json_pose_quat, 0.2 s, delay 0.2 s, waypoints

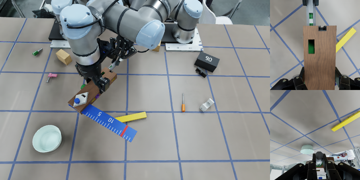R 412 -53 231, 58 -42 -70, 58 81 0, 18. L 543 -127 231, 2 -1 -100, 58 81 0, 63. Camera 891 -2 803, -51 5 -86, 1 100 5
{"right": {"position": [0.412, -0.053, 0.231], "rotation": [0.371, 0.283, 0.877, -0.117], "gripper": 0.018}, "left": {"position": [0.543, -0.127, 0.231], "rotation": [0.009, 0.305, 0.952, -0.002], "gripper": 0.063}}

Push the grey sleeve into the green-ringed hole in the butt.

{"right": {"position": [0.417, -0.057, 0.231], "rotation": [0.372, 0.283, 0.876, -0.118], "gripper": 0.000}, "left": {"position": [0.543, -0.127, 0.232], "rotation": [0.007, 0.305, 0.952, -0.001], "gripper": 0.023}}
